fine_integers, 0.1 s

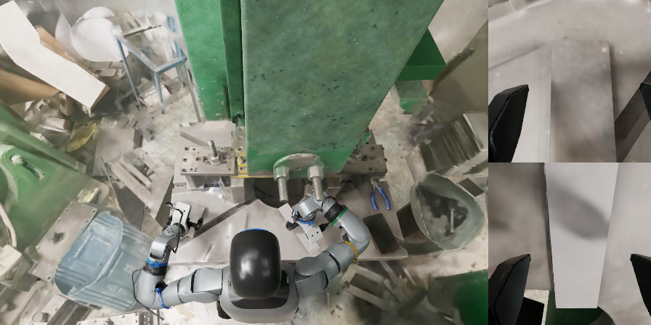R 213 -155 39, 5 3 -100, -49 87 0, 71. L 246 227 53, 66 -25 -71, -34 -94 1, 77. Camera -84 21 1053, 48 1 -88, -3 -100 -2
21279,-15505,3911,-7887,29832,182,7057,24612,22744,5280,27354,-4674,11322,7743

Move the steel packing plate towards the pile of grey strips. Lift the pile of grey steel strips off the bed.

21231,-15437,3915,-7949,29772,215,6982,24595,22772,5094,27366,-4662,11276,7680
